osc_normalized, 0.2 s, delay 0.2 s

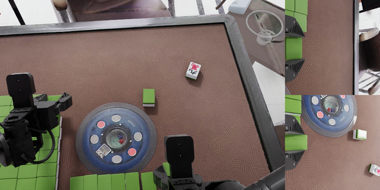R 321 -54 69, 50 2 -86, 2 -100 -1, 35. L 549 252 69, 71 0 -71, 0 -100 0, 49. Camera 161 28 752, 49 -3 -87, -7 -100 0

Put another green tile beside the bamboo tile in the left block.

[-0.034, -0.005, -0.073, -0.005, -0.001, 0.000, 1.00, -0.035, 0.001, -0.076, -0.001, 0.004, -0.002, 0.88]
